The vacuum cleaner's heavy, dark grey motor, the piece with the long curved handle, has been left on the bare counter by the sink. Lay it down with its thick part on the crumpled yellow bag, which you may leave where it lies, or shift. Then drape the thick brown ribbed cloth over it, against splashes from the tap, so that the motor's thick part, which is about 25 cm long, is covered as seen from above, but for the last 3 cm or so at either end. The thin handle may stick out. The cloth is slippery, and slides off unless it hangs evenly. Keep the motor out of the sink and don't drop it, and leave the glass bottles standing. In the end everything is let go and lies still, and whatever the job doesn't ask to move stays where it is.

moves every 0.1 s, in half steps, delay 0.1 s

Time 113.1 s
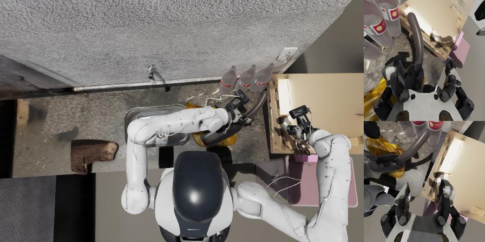C578 R612766299474580554592504538074e605701191 L565774314578558524552463423100e438736285

L467432490
L490474499
hold
hold
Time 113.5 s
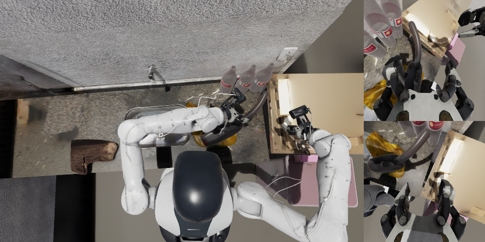C578 R612766299474580554592504538074e605701191 L560763312578557524551463422100e431730285

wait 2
L498506500e498498500
L490516501500498504500e496490498
L478530501501496512500e494476494
L464540506499494518500e491462490
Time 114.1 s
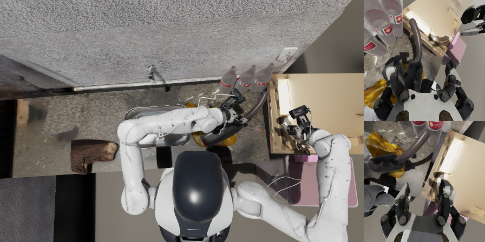C578 R612766299474580554592504538074e605701191 L558766312577559525553464423100e431729284

L447552513499490522500e489450485
L425560522502484526500e485442479
L404566532500478530500e482434473
L382564541500472530500e480428467
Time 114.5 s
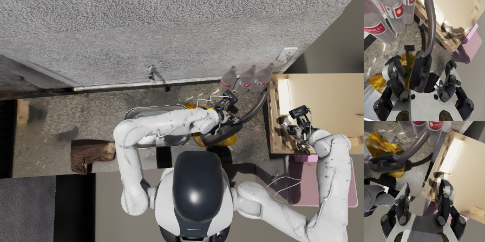C578 R612766299474580554592504538074e605701191 L546777314564571530565472429100e428719281

L357558553500466532500e478424459
L333548558500460532500e475424451
L311534563500452530500e473424446
L295518558500446528500e472426438
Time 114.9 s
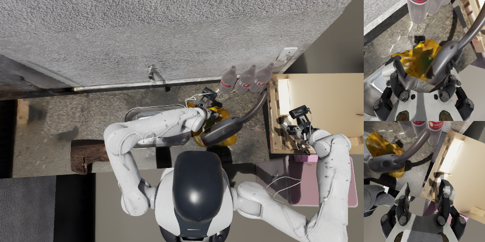C578 R612766299474580554592504538074e605701191 L516789324538583541585486450100e424705273

L284502549500444526500e472430432
L280490535501440520500e472436428
L281480519501436516500e471442424
L290472500501436512500e471450422
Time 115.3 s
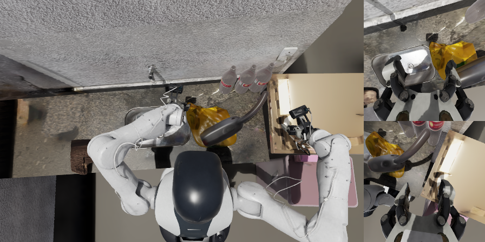C578 R612766299474580554592504538074e605701191 L473791332505588547599500489100e418692259

L307468485502438506500e471458424
L322470470502442502500e473464423
L345474461500446500500e476472429
L369478456500450498500e478480437
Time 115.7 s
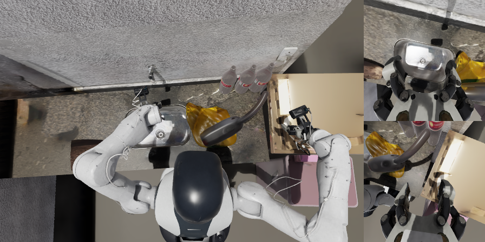C578 R612766299474580554592504538074e605701191 L435786327482588543595503532100e413684245

L395482456500458496500e481484445
L422488461500468496500e485490455
L444492469502476496500e490492465
L469494482502486496500e495496478
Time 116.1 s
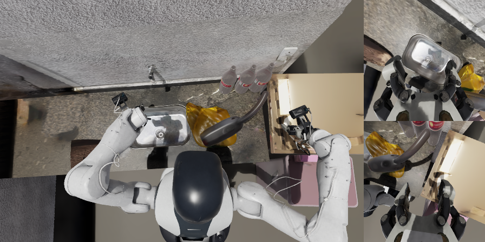C578 R612766299474580554592504538074e605701191 L415783319473589536582501557100e409681235

L488496493500494498500e497498490
hold
hold
hold
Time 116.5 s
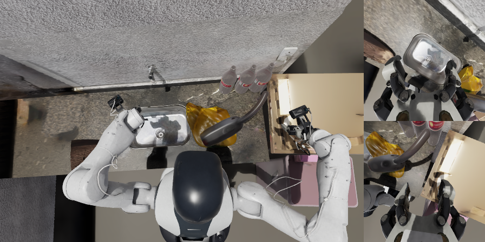C578 R612766299474580554592504538074e605701191 L413783317473590535579500561100e408681233

hold
L486500507502494498500e494502500
L447504517508474492500e476512503
L387514523511450485500e454524509
L327532514511428481500e435538512
L275556485509410481500e420552511
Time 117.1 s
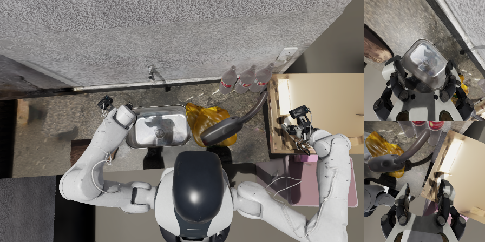C578 R612766299474580554592504538074e605701191 L398785320472590534562490578100e402684234

L242582439503398486500e416564509
L233604382494394492500e416572503
L248614333486398499500e422576499
L284612302480408505500e434574494
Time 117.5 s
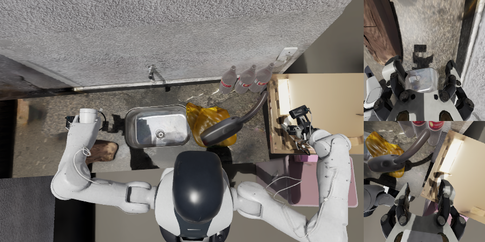C578 R612766299474580554592504538074e605701191 L348801305463592511494487599100e386696235

L332596298478422507500e445566491
L384570329480442505500e461552490
L433540390486466505500e478532493
L473514453494486504500e492512496
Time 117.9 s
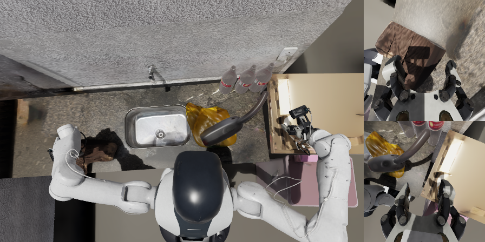C578 R612766299474580554592504538074e605701191 L318818269462590479448498585100e376708233

L493502490
hold
hold
hold
L498502500500500500460
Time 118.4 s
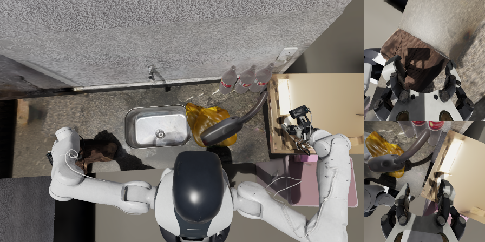C578 R612766299474580554592504538074e605701191 L316819265462590476445499583100e375710233

L498506498500500500460
L500508498500500498460
L500510498500500498472e509498519
L498510498500500500484e512496525
